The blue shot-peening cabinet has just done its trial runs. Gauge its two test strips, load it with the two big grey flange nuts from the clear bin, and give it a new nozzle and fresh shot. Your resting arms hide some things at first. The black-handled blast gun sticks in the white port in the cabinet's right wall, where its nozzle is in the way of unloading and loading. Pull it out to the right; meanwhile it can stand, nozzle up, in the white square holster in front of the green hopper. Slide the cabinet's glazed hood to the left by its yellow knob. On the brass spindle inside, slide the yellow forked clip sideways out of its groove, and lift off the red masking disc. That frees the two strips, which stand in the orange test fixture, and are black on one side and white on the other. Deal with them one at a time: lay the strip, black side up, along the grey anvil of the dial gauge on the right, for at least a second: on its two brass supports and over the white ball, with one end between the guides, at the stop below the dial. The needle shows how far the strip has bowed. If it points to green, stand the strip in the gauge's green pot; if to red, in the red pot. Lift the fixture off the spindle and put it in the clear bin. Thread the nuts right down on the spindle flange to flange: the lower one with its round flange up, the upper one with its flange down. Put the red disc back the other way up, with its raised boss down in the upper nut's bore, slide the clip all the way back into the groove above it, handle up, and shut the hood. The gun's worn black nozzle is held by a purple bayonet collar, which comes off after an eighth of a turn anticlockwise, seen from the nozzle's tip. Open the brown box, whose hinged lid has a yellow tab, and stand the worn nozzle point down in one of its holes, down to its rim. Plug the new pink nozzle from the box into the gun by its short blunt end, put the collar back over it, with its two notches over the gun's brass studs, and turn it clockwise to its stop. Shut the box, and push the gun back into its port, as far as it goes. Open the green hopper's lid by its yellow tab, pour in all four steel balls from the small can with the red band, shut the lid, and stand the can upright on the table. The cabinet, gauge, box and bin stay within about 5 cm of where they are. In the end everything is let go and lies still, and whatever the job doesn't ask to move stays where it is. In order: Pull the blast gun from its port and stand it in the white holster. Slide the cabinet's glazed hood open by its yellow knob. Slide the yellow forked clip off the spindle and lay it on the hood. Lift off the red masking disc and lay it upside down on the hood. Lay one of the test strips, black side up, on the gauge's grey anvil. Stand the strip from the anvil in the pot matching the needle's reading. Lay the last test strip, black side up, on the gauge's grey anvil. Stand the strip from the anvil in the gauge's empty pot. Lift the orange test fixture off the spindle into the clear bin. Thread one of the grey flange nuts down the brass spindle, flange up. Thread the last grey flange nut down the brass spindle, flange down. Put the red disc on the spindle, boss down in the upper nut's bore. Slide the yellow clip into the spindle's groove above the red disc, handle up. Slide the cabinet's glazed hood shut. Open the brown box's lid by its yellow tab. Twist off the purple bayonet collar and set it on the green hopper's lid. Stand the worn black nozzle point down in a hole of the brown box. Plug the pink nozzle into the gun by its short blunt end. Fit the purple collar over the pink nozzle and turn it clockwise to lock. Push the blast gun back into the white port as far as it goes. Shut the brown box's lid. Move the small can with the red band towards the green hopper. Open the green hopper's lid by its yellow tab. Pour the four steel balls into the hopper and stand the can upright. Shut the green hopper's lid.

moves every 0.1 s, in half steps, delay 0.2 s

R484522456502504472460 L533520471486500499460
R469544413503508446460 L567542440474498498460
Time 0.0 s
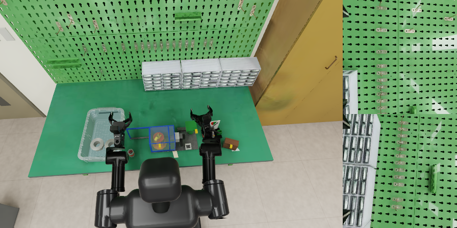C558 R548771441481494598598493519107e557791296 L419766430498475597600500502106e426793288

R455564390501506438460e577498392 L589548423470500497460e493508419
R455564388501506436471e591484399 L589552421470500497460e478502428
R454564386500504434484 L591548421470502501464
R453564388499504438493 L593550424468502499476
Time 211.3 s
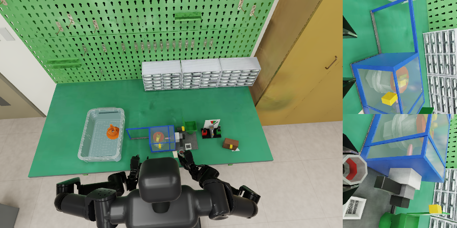C558 R524835383463550578589496545041e601770287 L453819368516547587598500481059e372755292

R577432585515470469490
R566430602517466467490
R561432610519464465490
R563432614521464464490
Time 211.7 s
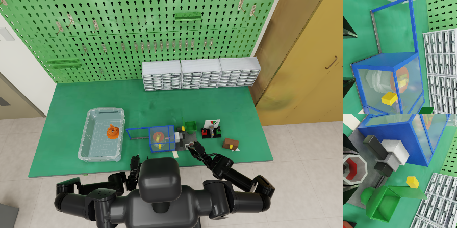C558 R539824396455552572574476563041e612756295 L453819368516547587598500481059e372755292

R545450610524460458490
R529466607524454456490
R502488595524450454490
R490502590526450452490
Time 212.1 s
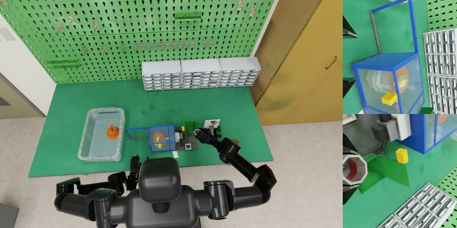C558 R547816416449557564538449577041e610753306 L453819368516547587598500481059e372755292

R477512582524448454490
R479512584524448454490
R481508585524448454490
R481506585524448454490
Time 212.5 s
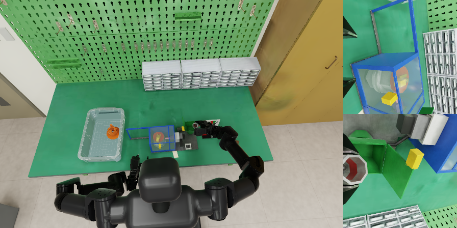C558 R545820431447566554486431571041e598756323 L453819368516547587598500481059e372755292

R487496557514472473490
R491484529505494492490
R499492506
R500500500
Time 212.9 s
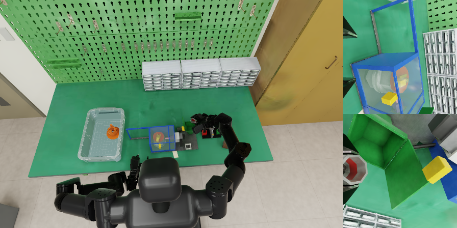C558 R542821442450571549457430557041e585753338 L453819368516547587598500481059e372755292

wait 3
R500502500515500493490
R498504500529500486490
R497514488532498483490
R499516486532498483490
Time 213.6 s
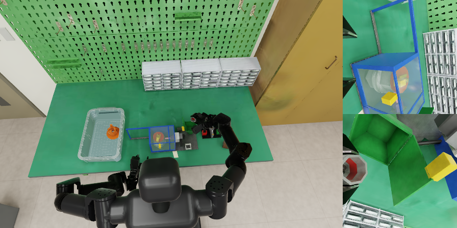C558 R542821443454568557453427549041e588754336 L453819368516547587598500481059e372755292

R497514486531498485490
R497514486529498484490
R497512486527498484490
R497508486527500486490
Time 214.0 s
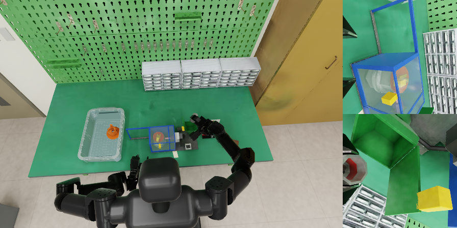C558 R542822442461557572443423530041e594757328 L453819368516547587598500481059e372755292

R497506486527500486490
R495508486525500486490
R497506488525500486490
R495506488527500486490
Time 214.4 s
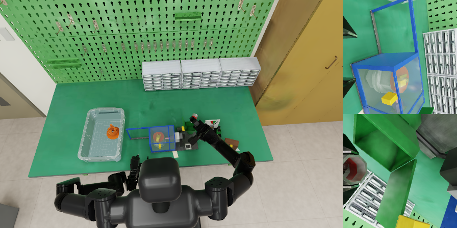C558 R542821441467544583435425514041e595760323 L453819368516547587598500481059e372755292

R493508489515498491490
R493510491
hold
hold
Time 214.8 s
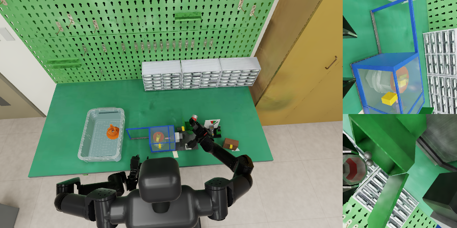C558 R541822439469536588430428505041e595763321 L453819368516547587598500481059e372755292

hold
hold
hold
hold
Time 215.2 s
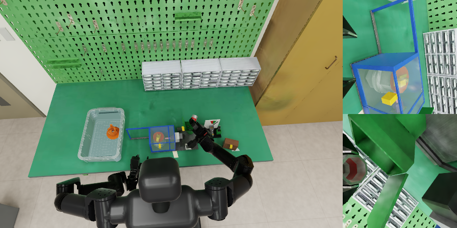C558 R541822439469536588430428505041e595763321 L453819368516547587598500481059e372755292

hold
hold
hold
hold
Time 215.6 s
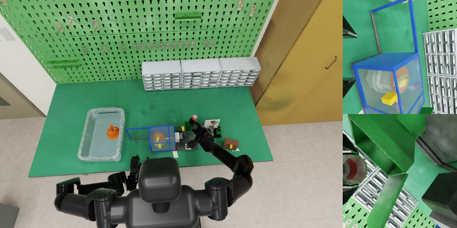C558 R541822439469536588430428505041e595763321 L453819368516547587598500481059e372755292

hold
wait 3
R502500504469500515490
R503498506439500531490
R516472523435504535490
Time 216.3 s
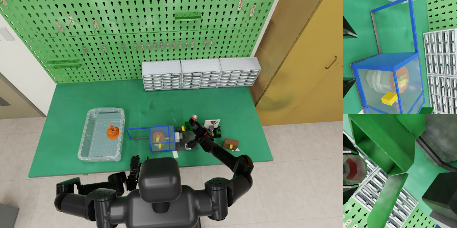C558 R539825438466545583434426513041e594761324 L453819368516547587598500481059e372755292

R518472526433504534490
R519478508438510541490
R525476494446522546490
R538490457456536550490
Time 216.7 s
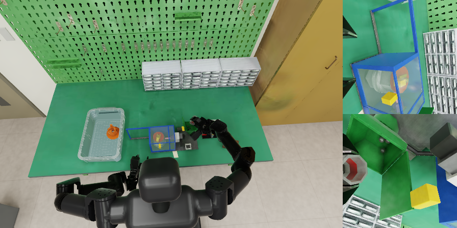C558 R542821439452568555456427552041e594755329 L453819368516547587598500481059e372755292

R544492433465548553490
R554510406464550551490
R553512402464550549490
R550510404464550549490
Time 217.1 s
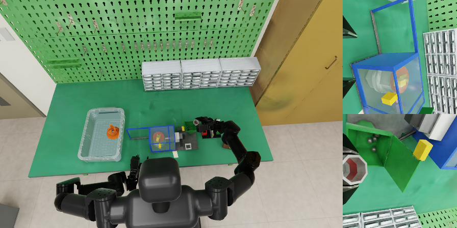C558 R550817429442562553505438578041e601755321 L453819368516547587598500481059e372755292

R549508402464550551490e557474402
R551510402464550551490e552462410
R551512402464550551490
R546542412466542541490
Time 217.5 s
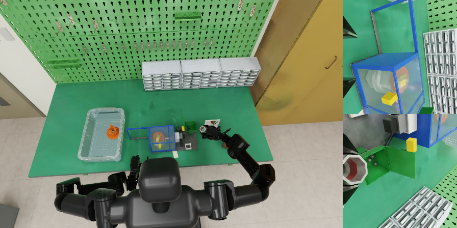C558 R559815413441551562555469578041e613750303 L453819368516547587598500481059e372755292

R537568421471536536490
R520602450482520521490
R510624477494506503490
R501612494
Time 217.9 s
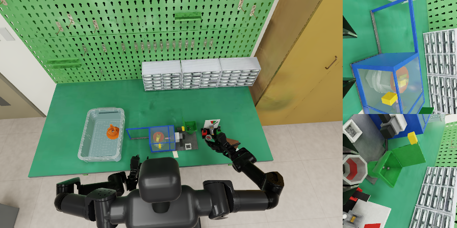C558 R567826399445549568577498564041e615749294 L453819368516547587598500481059e372755292

R496588500
R500552504
R498530500
R500510502
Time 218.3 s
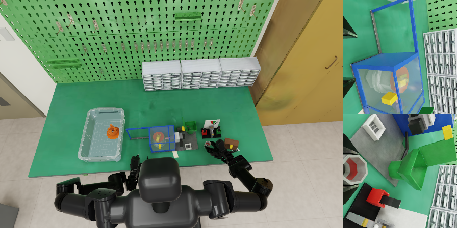C558 R567844398445549568577499563041e608762294 L453819368516547587598500481059e372755292

R500504498
R500502498498498502522
R500502498498498502522
R502504500500502500517
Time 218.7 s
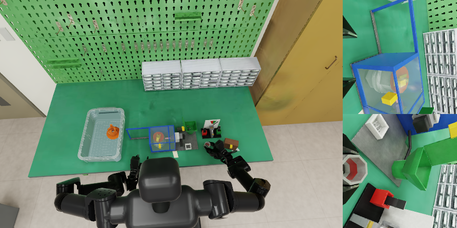C558 R566845399444549567577500564044e607764294 L453819368516547587598500481059e372755292

R500504496500502500505
R499504494
R498504496
hold
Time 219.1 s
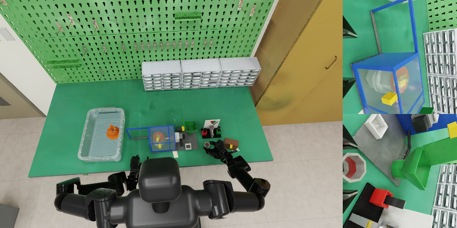C558 R567845399445549568578500563061e607763294 L453819368516547587598500481059e372755292

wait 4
R529474464
R556446431
R558416435
R534398453
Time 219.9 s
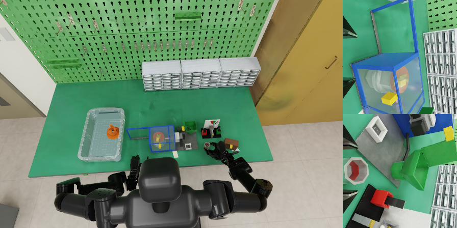C558 R572839393445547569578500562061e612756292 L453819368516547587598500481059e372755292

R481398488492508497500
R439416511484522499500
R395430525482526504500
R384446536482530504500
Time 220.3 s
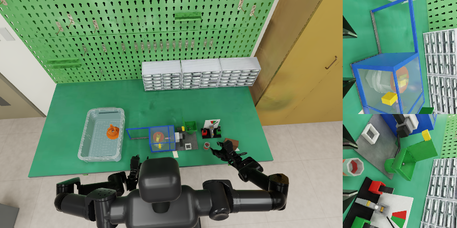C558 R571821390453552571585503553061e620737291 L453819368516547587598500481059e372755292

R377444550486532505500
R373436555487534507500
R370432559489534509500
R368430561489534509500e399642574
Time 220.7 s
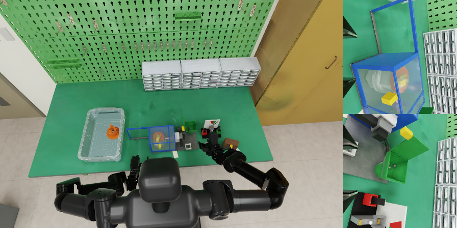C558 R551815396473565572596509527061e615745297 L453819368516547587598500481059e372755292

R376458566488520501474e383614596
R381482572488504495474
R432488548494500497483
R470484522
